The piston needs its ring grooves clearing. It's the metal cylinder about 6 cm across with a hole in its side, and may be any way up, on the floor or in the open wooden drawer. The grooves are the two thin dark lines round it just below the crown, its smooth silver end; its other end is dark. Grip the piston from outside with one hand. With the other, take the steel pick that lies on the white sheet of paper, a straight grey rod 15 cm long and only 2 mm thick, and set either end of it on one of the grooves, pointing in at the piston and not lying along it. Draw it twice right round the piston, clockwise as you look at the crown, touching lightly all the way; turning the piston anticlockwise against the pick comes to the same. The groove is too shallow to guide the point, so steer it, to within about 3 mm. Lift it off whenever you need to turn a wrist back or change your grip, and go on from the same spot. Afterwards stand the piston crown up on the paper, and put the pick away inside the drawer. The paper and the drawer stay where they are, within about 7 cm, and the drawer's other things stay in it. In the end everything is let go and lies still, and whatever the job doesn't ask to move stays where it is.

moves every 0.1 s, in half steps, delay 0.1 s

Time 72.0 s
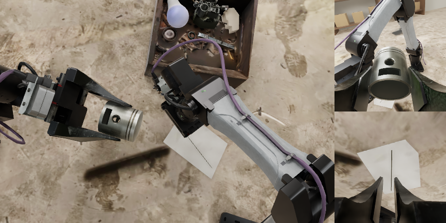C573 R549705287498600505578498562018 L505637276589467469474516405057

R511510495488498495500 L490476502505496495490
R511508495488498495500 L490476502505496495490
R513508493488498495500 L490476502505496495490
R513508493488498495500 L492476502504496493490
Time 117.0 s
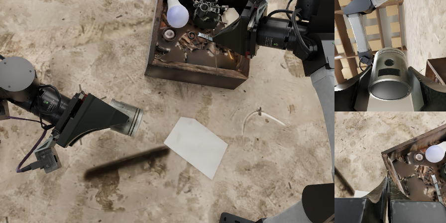C573 R554653331419547535547516587001 L506650278588506453501599515057

R558548541511500469499
R549544531505500472499
R544566526496504468499
R537584524487506462499
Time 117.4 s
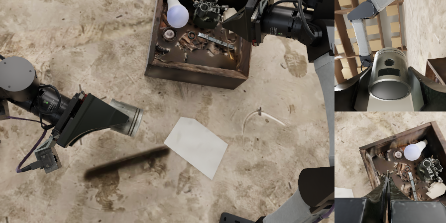C573 R560655339424550540547501588001 L506650278588506453501599515057

R518606516479506458499
R503622505471504458499
R493612487470502462499
R483608481469500464499 L500492500501500496490
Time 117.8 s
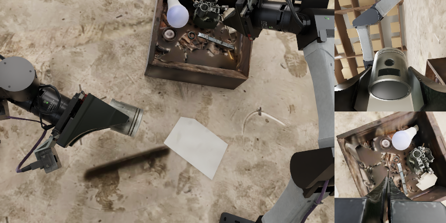C573 R563666346435564542550495586001 L506650278588506453501599515057

R485606481471500464499 L500484502502500493490
R492596483473500467499 L500482502502498491490
R489606480471498466499 L509458504503498479490
R488610478469498466499 L518436506504498466490
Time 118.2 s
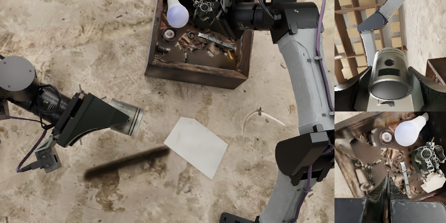C573 R558678348444574537549494587001 L506649279588505453502599515057

R487606482472498468499 L535428508506496455490
R487602481474498469499 L545430507503496452490
R488592484477498475499 L547438507502496450490
R489582488483500480499 L538442505500496451490
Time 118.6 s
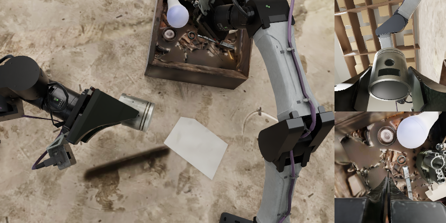C573 R554689350451581532548494588001 L511645280589495454514598517057

R494564485486500485499 L522444499502496456490
R499562478485500487499 L515456494499498463490
R499558478485500489499 L511466495499498469490
R497566478483500490499 L516480496498498476490
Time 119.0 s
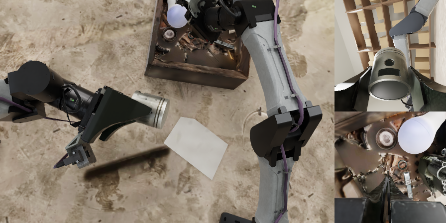C573 R552695352455584531547493588001 L518641281587481454531593518057

R498572474481500490499 L514492499498496482490
R499570469481500490499 L510494498497496486490
R501562469481500490499 L508496498496498491490
R502564467479500491499 L508500498496498493490
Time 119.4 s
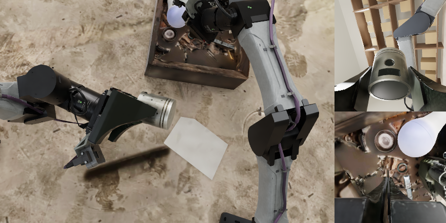C573 R551697353456584531546492588001 L521642281586476454536591519057

R504564464479500491499 L510506498495498497490
R503566462479500491499 L510510498
R503566462479500491499 L505506497
R505562462479500491499 L503502497
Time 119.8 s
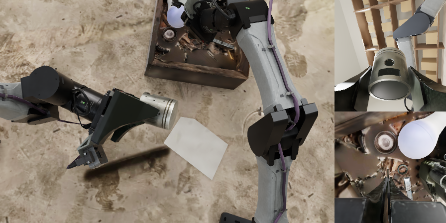C573 R551698353456584531546492588001 L522643281585475454536591519057

R507556461477500491499 L501500498495498497490
R509554461477500491499 L502500500495496497490
R509554461477500489499 L502500500495496497490
R509554461477500489499
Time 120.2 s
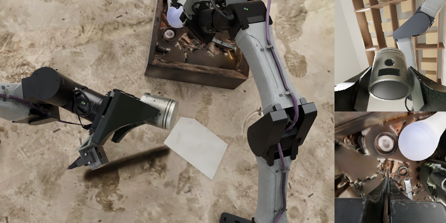C573 R550699353455584531546492588001 L522643281585475454537591518057

R509552461479500491499
R510542467482502492499
R512526472486502493499
R507506488493502498499 L500506498
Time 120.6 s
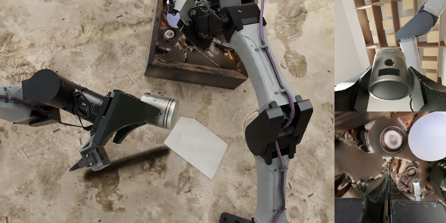C573 R550705350458587526546496589002 L522642281586473456538591517057

R503496495 L500506498
R499492502 L500506498
R498490507 L500506498
R498490507 L500506498
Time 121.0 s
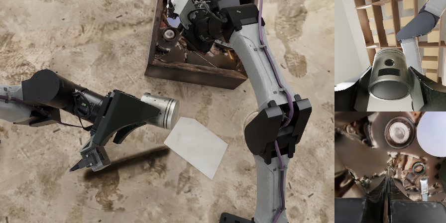C573 R551707347460589521546500589002 L522642281586473456538591517057

R498490507 L500506498
R498490507 L500506500
R498490507 L500506500
R498490507 L500506500
R498490507 L500506500
R498490507 L500506500
R498490507504498501514 L500506500
R498490507504498501513 L500506500
R497492505504498501510
R499492504
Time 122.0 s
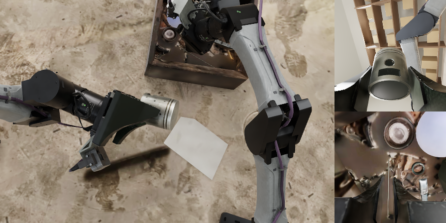C573 R551707347460589521546500589014 L522642281586473456538591517057

R501492498500498500500
R503492489498500499500
R508474473493500498500
R512456458489500497500
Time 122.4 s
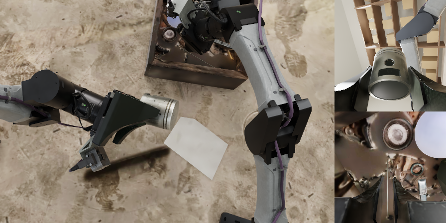C573 R551707348460589522546499589014 L522642281586473456537591517057

R513416453494498499500
R513380452499498502500
R503350468513500511500
R492334483526500520500
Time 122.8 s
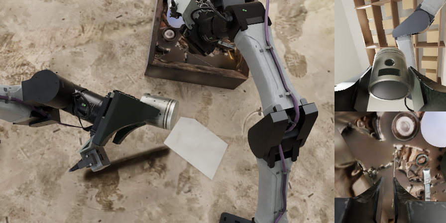C573 R552699343460589520546501589014 L522643281586473456537591517057

R488342460526500531516
R490362433522502538516
R494384407517502543540
R496386408520502547540
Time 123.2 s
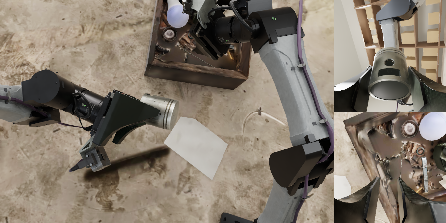C573 R552678334450582529547497588035 L522643281586473456537591517057

R492384409523500550540
R484380411525498552524
R476380411525494553513
R470384411525492553500
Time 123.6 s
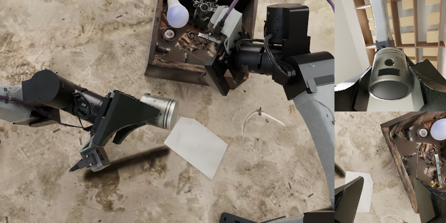C573 R553665318437570535548499588082 L522643281586473456537591517057

R463392410525490553500
R461400409525488552500
R457412418522486546500
R455422425521484542500
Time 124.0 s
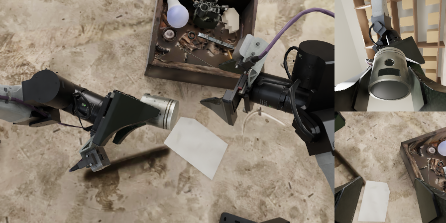C573 R549649300421546541546500589085 L522643281586473456537591517057

R455436435517484535500
R454452439513482530500
R460458448512482524500
R466466455511484520500
